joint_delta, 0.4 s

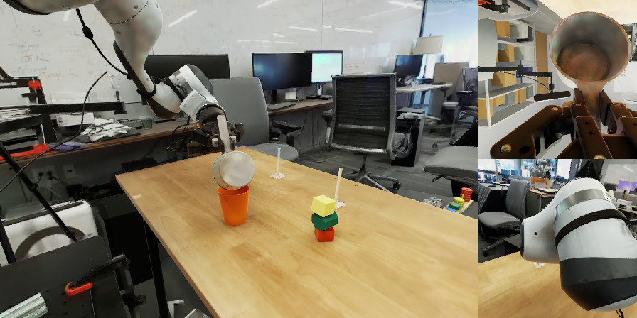R joints 43 49 -5 -81 -37 63 150, 472 153 194, -27 -94 -22, 96 -28 2, 20. Camera 198 -342 337, 50 81 -30, 84 -54 -5

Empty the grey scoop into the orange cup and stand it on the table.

R520619484644469406442480
